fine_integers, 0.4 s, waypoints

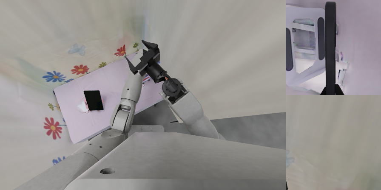R 456 87 633, 74 66 9, 62 -73 29, 90. L 615 27 215, 5 -16 -99, -85 -52 5, 6. Base. Head 0 72. Camera 159 59 970, 30 -1 -95, 1 -100 1
45602,8725,63254,-16834,-9460,-20612,8999,61486,2739,21452,26363,-14651,1809,631,0,0,0,0,12538

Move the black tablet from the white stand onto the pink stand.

45593,8734,63245,-16840,-9466,-20601,8953,61541,2573,19825,26444,-14767,2024,0,-5,17,2,0,12538
